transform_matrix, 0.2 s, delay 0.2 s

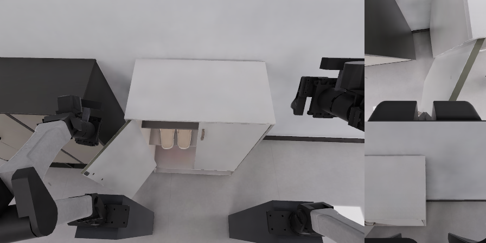R 298 -304 211, 74 0 -68, 0 -100 0, 73. L 243 382 0, 35 -3 -94, -14 -99 -2, 0. Camera -33 37 736, 46 3 -89, 4 -100 -1
right matrix: 0.677 -0.003 0.736 0.298 -0.002 -1.000 -0.003 -0.304 0.736 0.000 -0.677 0.211; gripper: 0.073
left matrix: 0.927 -0.144 0.346 0.243 -0.142 -0.989 -0.030 0.382 0.346 -0.021 -0.938 0.000; gripper: 0.000

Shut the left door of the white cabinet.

right matrix: 0.677 -0.003 0.736 0.298 -0.002 -1.000 -0.003 -0.304 0.736 0.001 -0.677 0.211; gripper: 0.074
left matrix: 0.940 -0.164 0.299 0.218 -0.155 -0.987 -0.051 0.375 0.304 0.002 -0.953 -0.037
